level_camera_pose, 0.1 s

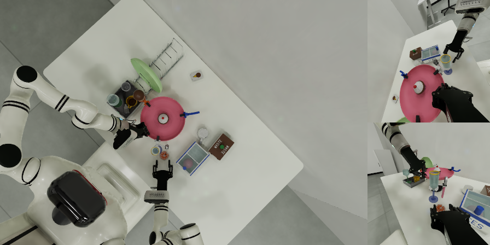R -77 1299 -94, 0 51 86, 100 -1 1, 50. L -146 1233 42, 56 82 -15, -68 36 -64, 4. Camera 1354, 1 100 7, 100 -1 0
R481825227500551586600499501050 L464808260556582485432536436004

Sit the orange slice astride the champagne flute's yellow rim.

R481827226502551586600499498051 L464808260556582485432536436000
